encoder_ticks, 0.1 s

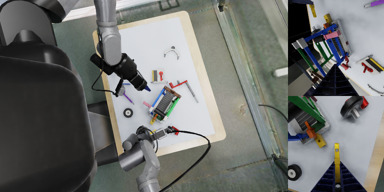R joints -54 -43 101 -110 -18 54 9, 224 -93 44, 27 19 -94, 20 -97 -14, 12. L joints -64 63 -119 -123 -34 40 96, 276 112 142, 41 -51 -75, -19 76 -62, 0. Camera 211 -50 995, 4 16 -99, 97 -24 0
1433,1559,3202,798,1843,2664,2149,12,1320,2768,690,653,1661,2505,3136,0

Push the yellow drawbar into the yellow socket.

1425,1559,3240,792,1892,2639,2019,0,1310,2677,690,676,1708,2586,3281,0
